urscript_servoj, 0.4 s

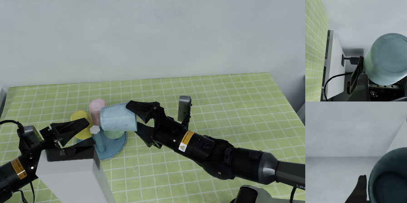R joints 52 56 -22 -2 -28 91, 201 -44 290, 61 79 -5, -2 -4 -100, 75. L joints -53 40 -16 3 -18 -96, 165 72 290, 58 -82 -3, 5 0 100, 69. Camera -130 -55 727, 65 -7 -76, -10 -100 0
servoj([0.8993, 0.9776, -0.3761, -0.0400, -0.4876, 1.5858]) # right
rq_move(65) # right
servoj([-0.9279, 0.7024, -0.2866, 0.0554, -0.3141, -1.6708]) # left
rq_move(81) # left

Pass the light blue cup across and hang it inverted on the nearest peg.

servoj([0.9138, 0.9970, -0.3620, -0.0452, -0.5318, 1.6191]) # right
rq_move(99) # right
